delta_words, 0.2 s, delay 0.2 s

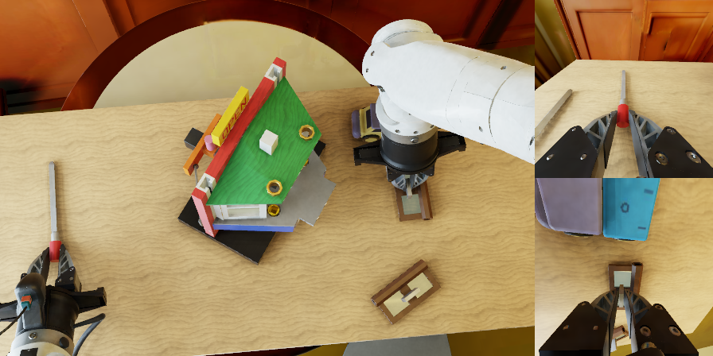R 203 970 282, 15 96 -25, 99 -13 10, 6. L -300 984 184, -11 52 85, 99 0 13, 15. Camera 1064, 0 96 29, 100 0 0

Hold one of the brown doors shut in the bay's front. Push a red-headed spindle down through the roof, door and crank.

R left 1 up 20 near 1 close 6 L left 1 up 21 away 1 tipaway 0 close 15
